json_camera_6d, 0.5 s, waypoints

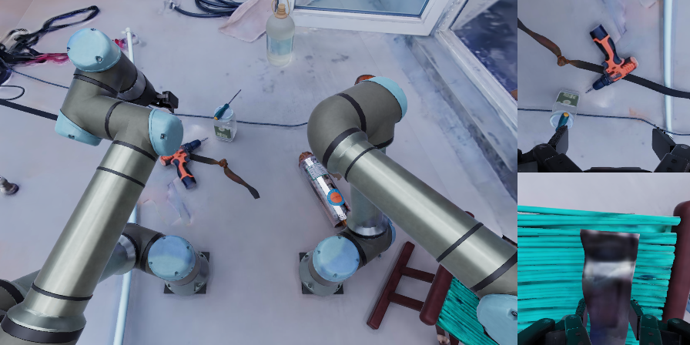R 506 280 561, 6 37 93, -80 -55 26, 46. L -295 -185 763, -2 8 100, -100 -2 -2, 87. Camera 964, 2 -53 -85
{"right": {"position": [0.506, 0.280, 0.561], "rotation": [-0.604, 0.752, -0.263, -0.795, -0.546, 0.265], "gripper": 0.046}, "left": {"position": [-0.295, -0.185, 0.763], "rotation": [-0.020, 0.996, -0.084, -1.000, -0.022, -0.021], "gripper": 0.087}}

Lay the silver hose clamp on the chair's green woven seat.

{"right": {"position": [0.505, 0.288, 0.574], "rotation": [-0.605, 0.752, -0.263, -0.794, -0.544, 0.271], "gripper": 0.006}, "left": {"position": [-0.295, -0.185, 0.763], "rotation": [-0.020, 0.996, -0.084, -1.000, -0.022, -0.021], "gripper": 0.087}}
